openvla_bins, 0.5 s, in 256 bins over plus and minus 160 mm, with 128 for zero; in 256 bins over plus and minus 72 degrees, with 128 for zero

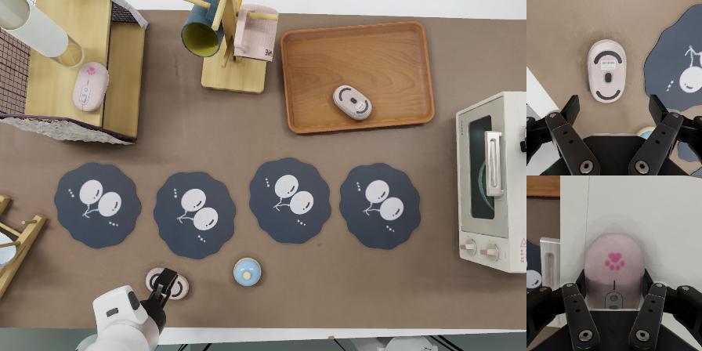R 538 -60 656, -1 7 100, 99 -12 2, 60. L -214 261 758, 5 -8 100, 37 -92 -10, 88. Camera 851, 1 -7 -100

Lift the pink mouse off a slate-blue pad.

107 134 87 129 127 112 57 127 128 127 129 128 128 255
